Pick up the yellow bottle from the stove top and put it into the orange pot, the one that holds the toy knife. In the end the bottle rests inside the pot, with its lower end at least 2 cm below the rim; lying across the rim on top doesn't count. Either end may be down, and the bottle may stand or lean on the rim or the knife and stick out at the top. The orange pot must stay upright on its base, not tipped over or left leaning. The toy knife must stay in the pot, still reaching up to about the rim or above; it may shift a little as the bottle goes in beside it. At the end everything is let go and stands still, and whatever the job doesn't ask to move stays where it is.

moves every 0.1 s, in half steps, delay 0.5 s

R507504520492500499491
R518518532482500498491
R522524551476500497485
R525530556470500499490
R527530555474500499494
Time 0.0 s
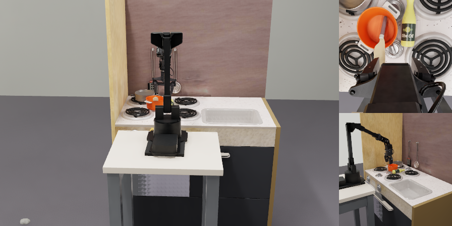C519 R496628688495599514400495505056

R526534553474500499490
R524534551472500498490
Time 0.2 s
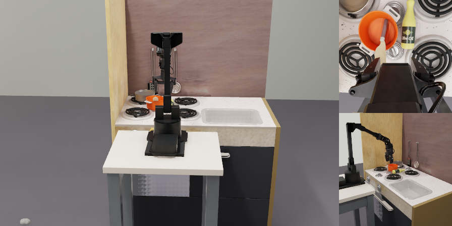C519 R496627691495599513400495505051

R525534549474500499494
R520530528482500498500
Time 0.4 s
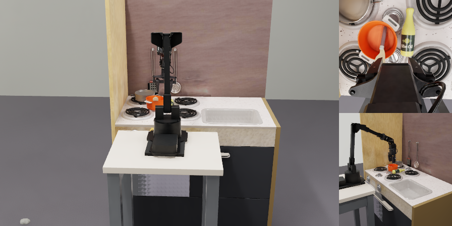C519 R497628697496600506400495505042

R518530519486500498500
R517528517484498499500
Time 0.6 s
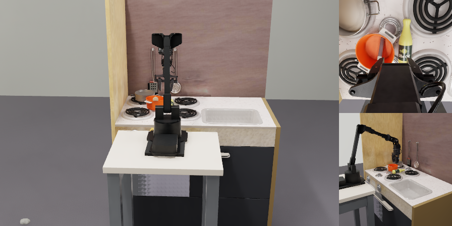C519 R498630703496600499400496507037

R516528518486498500500
R515530511487500499500
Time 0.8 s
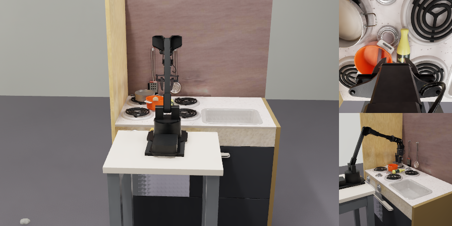C519 R500631709497600491400497507030

R515524507487498499500
R513520505488498501500
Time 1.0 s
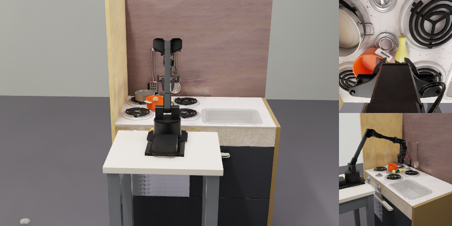C519 R501633712497599487400498507030

R512520506490500500500
R513520505490498500500
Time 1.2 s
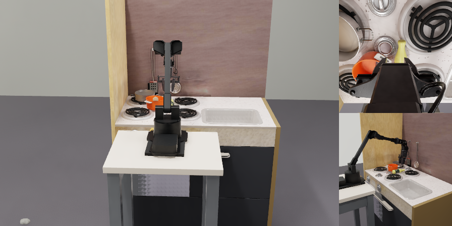C519 R501634715498599484400499507030

R513520505490498500500
R511518502493498500500
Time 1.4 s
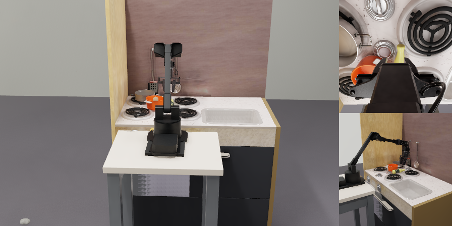C519 R502636717498598482400499507030

R512516496493500500500
R510512493493500500500
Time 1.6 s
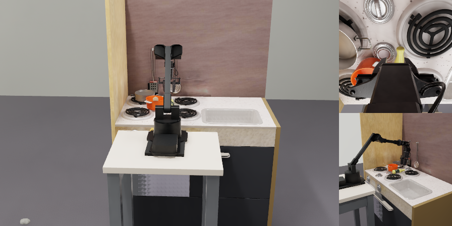C519 R502637718498598480400499508030

R510510493
R511510492
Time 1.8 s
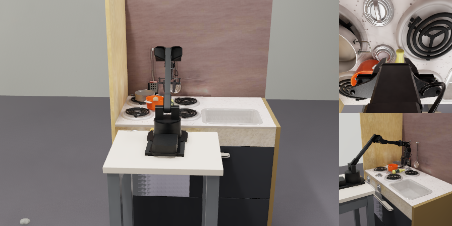C519 R502637719498598478400500507030

R511510492
R507508493
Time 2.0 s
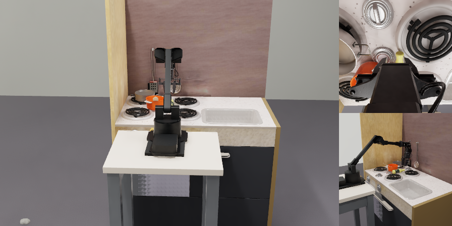C519 R503638720498597477400500508030

R504506495
hold
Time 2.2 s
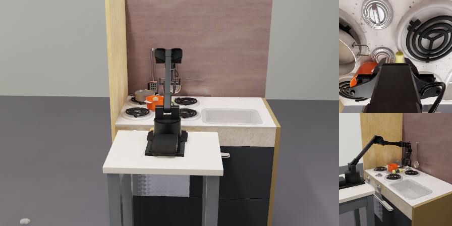C519 R503638720498597477400500508030

hold
hold
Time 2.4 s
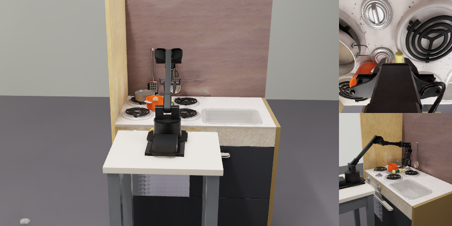C519 R503639720498597476400500508030

hold
R500516497
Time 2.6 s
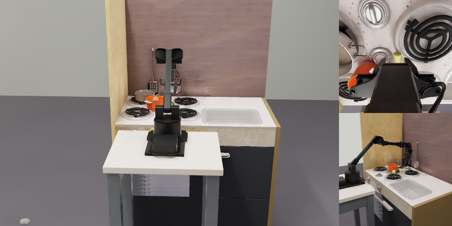C519 R504639720498597476400500508030

R501528494
R501532492
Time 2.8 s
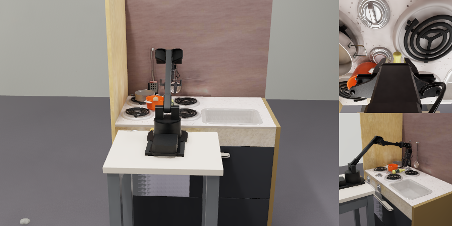C519 R504639719498597475400500508030

R503528493
R502520496
R502518499
R500516497
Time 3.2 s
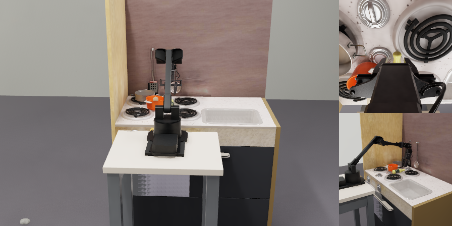C519 R504640719498597475400500507030

R500518497
R500516497
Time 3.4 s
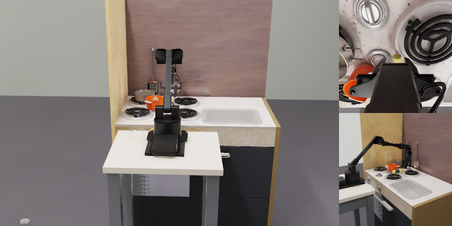C519 R504643718498597474400500507030

R502510499
R502508499
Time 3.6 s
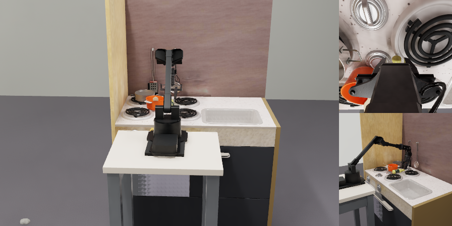C519 R504645718498597474400500508030

R500504500501500502493
R500504500500500500493
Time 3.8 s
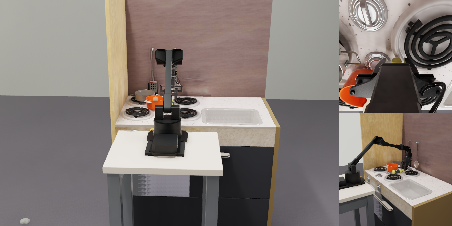C519 R504647718498597474400500508030

R501504502502500499495
hold
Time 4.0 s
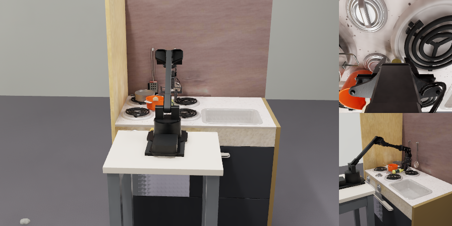C519 R504648718498597474400500508030

hold
hold
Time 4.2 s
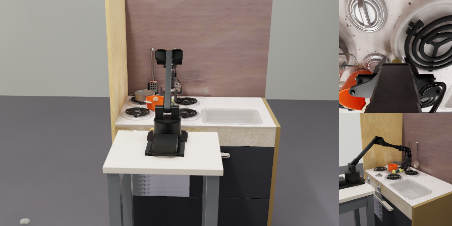C519 R504648717498597474400500507028

R500502500500500500478
R500500500500502500478
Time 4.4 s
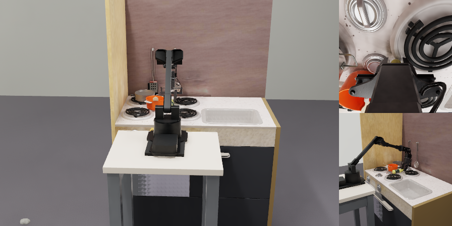C519 R504648717498597474400500507024

R500498500500500500484
R500500500500500500485
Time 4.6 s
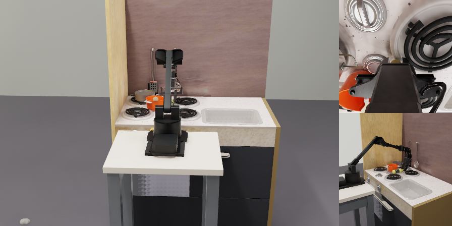C519 R504648717498597474400500507023

R500498500500500500485
hold
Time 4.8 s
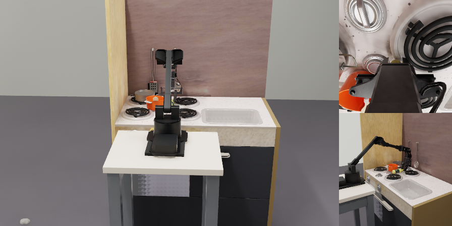C519 R504648718498597475400500507020

hold
hold
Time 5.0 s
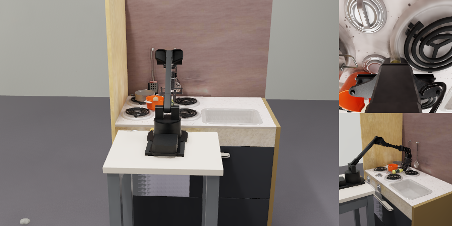C519 R504649718498597475400500507016

hold
R507482503506500501490
R511464505511498502490
R512444503524496503490
R511428505534496503490
R493416505538492502490
R479416505538488502490
R471422504538490502490
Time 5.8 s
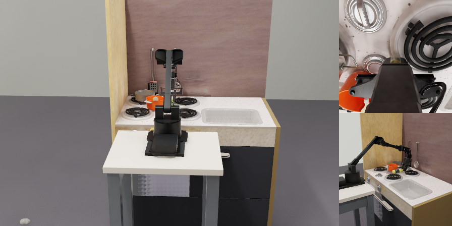C519 R505648717498597475400500507016

R464426504540490504490
R455436503540490504490
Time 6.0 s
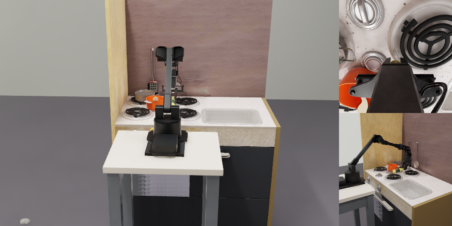C519 R506644718498599483400499505016

R450442502540490504490
R447448498537488503490
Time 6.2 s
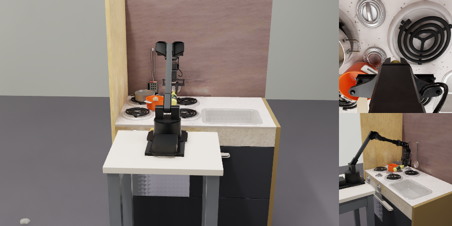C519 R507637718499600496400500503016

R446452497537488503490
R445460495537490503490
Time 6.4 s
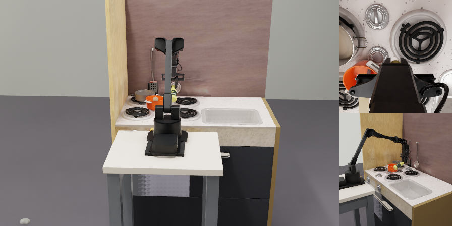C519 R505630718499600508400499500016

R445464492537490503490
R463476492522492504490
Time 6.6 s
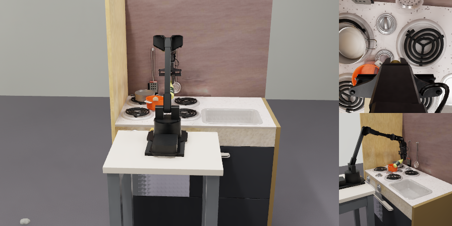C519 R502625719498598522400499497016

R467480492520494503490
R469484495524494503490
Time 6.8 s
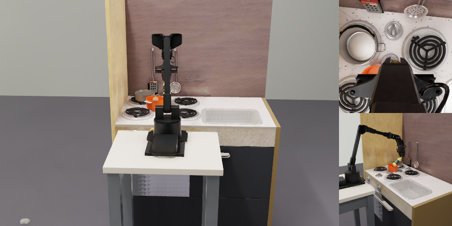C519 R498621719497594534400499494016

R470484492523492501490
R477484495516496501490
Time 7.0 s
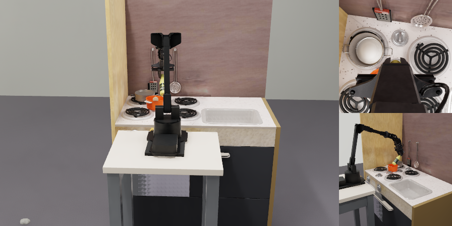C519 R493618719495589545401500490016

R479490495511496502490
R479492495514496502490
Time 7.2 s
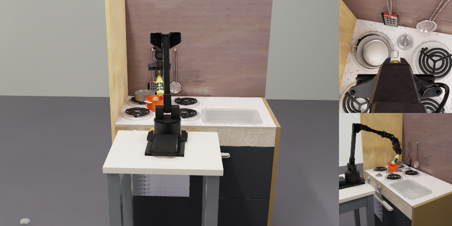C519 R490616718494586551401500487016

R478492494516496501490
R478492494515496504490
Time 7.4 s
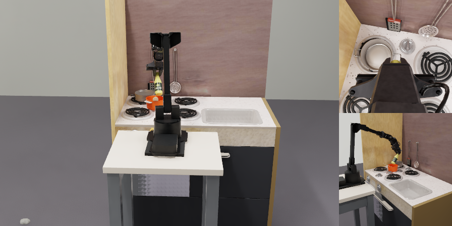C519 R487615718492580559401501485016

R478492494515496504490
R485492496511498502490
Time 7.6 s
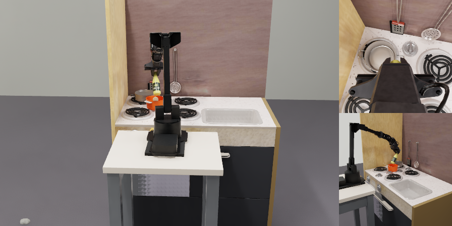C519 R486615717491579561401501484016

R488492497
R493492500
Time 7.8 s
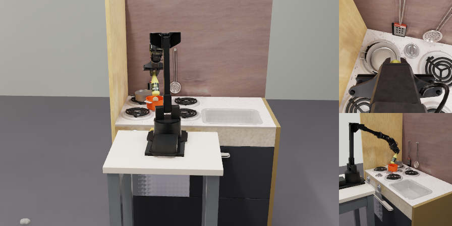C519 R485615717490576564401501484016

R494492499
R497492500
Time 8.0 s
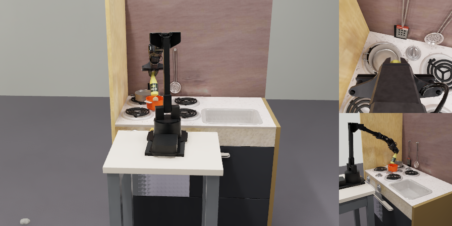C519 R483614716489572569402501482016

R496494501
R496496501
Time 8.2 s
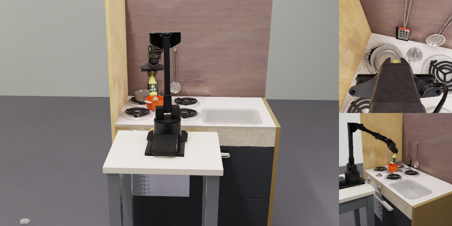C519 R482614716488571570402501482016

R498496501
hold
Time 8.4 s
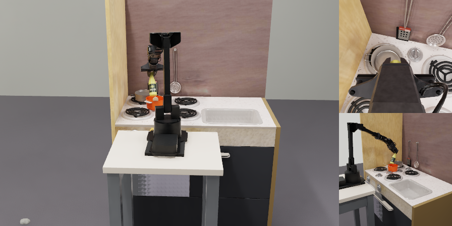C519 R482614716488571570402502482016

hold
hold
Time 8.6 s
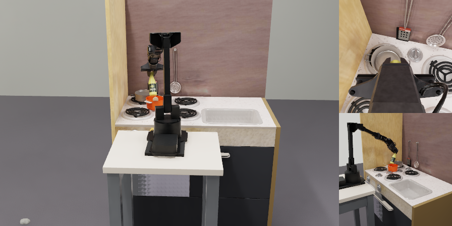C519 R482614716488570570402502482016

hold
R500514500498500501490
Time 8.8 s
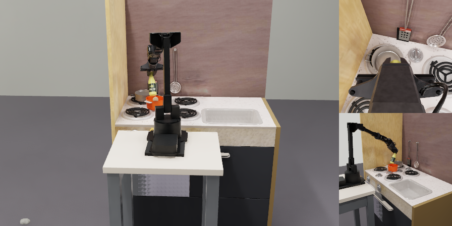C519 R481614716488570570402501482016

R502530499
R505542497
R507542495494500499490
R507540495
R508532497
R508526497
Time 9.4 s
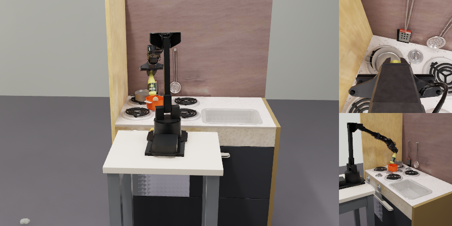C519 R481614716488569572402501482016

R508524497499502498490
R508524497
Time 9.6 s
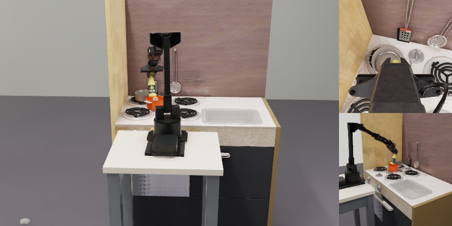C519 R481617716487569571402501481016

R508524497
R506522498
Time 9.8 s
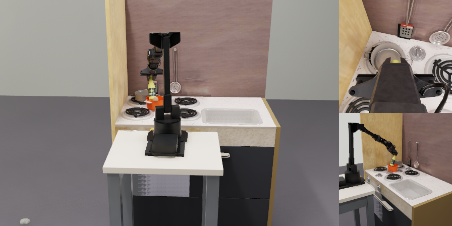C519 R481619715487569571402501481016

R506518498
R506512498
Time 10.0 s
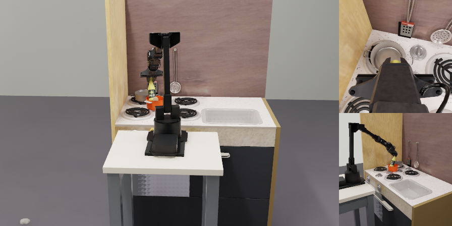C519 R481621715487569571402501481016

R506508498
R506508498
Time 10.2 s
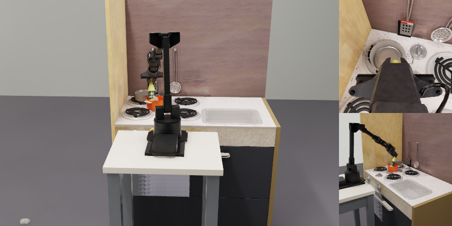C519 R481623715487569571402501482016

R506508498
R507506500
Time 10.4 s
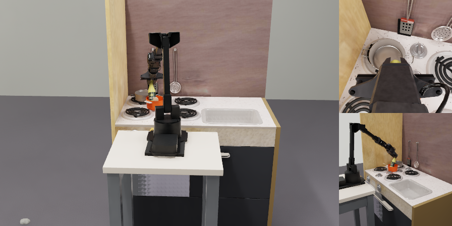C519 R481624715487569571402501482016

R504504499
R502504499
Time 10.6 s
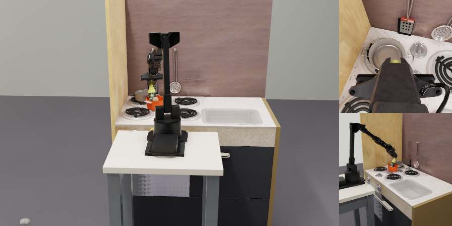C519 R481624715487569571402501481016

hold
hold
hold
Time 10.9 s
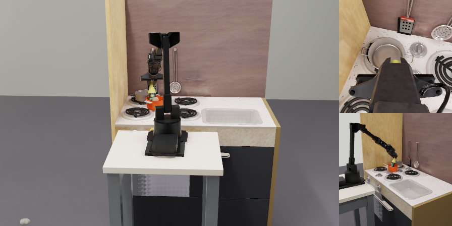C519 R482625715488569571402502481016

hold
R500500500498502501514
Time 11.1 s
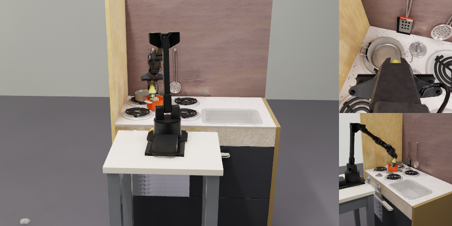C519 R482625715488570571402502481016

R500500500500502500513
R501500502500500500511
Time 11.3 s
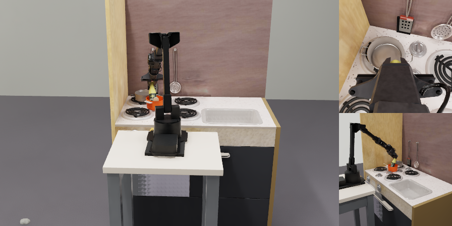C519 R482625715488570571402502481016

R500498500
hold
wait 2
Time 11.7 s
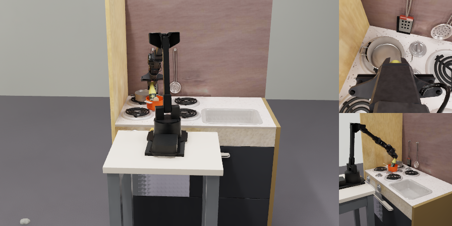C519 R482625715488570571402501482022

R501482487500500500515
R503462473500500500515
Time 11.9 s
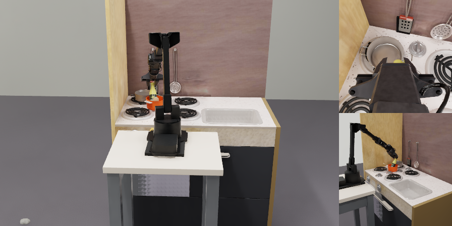C519 R482625715488570571402502482028

R506428467502500499509
R505396469506500498500
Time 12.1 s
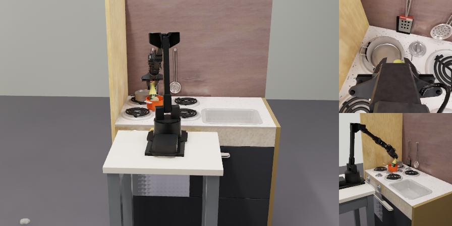C519 R482625715488570571402502482028

R503424483507500500500
R501466494506498501500
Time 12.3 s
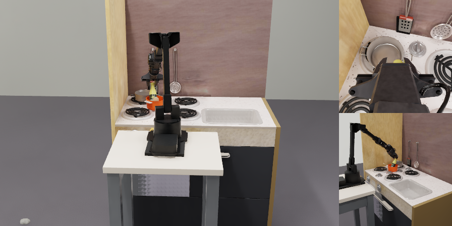C519 R482625715488570570402501482031

R500488500
R500496500
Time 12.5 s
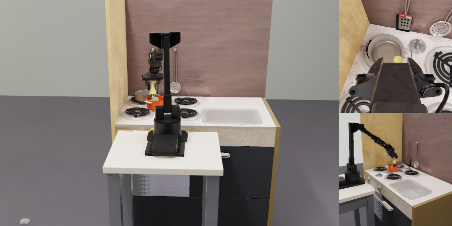C519 R483622712488571569402501483042

R500496500
R500496500
